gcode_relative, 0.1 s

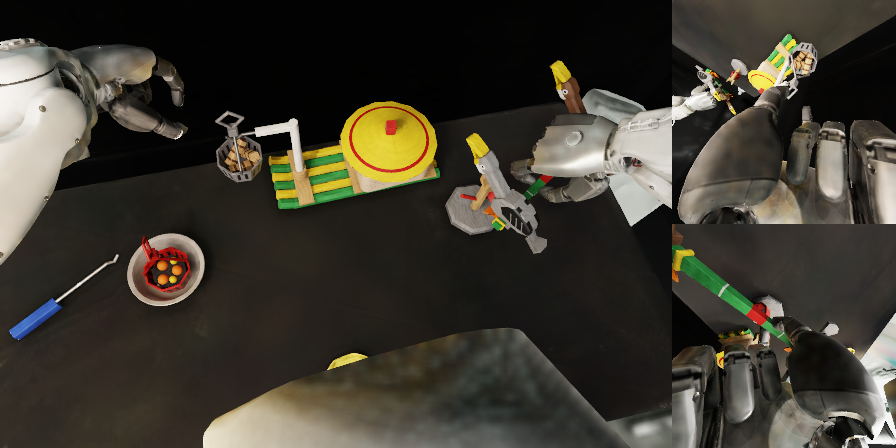R 472 -346 141, 13 -10 -99, -86 -51 -6, 11, tips -50 -81 196, -47 -99 196, -28 -75 100, -8 -78 94, 10 -86 82. L 613 168 273, 3 -30 -95, 100 3 2, 36, tips -49 74 196, -47 118 196, -26 77 97, -6 80 93, 13 86 84. Camera 180 34 788, 41 -8 -91, -20 -98 0

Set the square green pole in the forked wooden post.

T1 G91 G1 X10.3 Y11.6 Z3.9 A0.6 B-0.4 C-4.0 S0.0
T2 G91 G1 X0.0 Y0.0 Z0.0 A0.0 B0.0 C0.0 S37.9
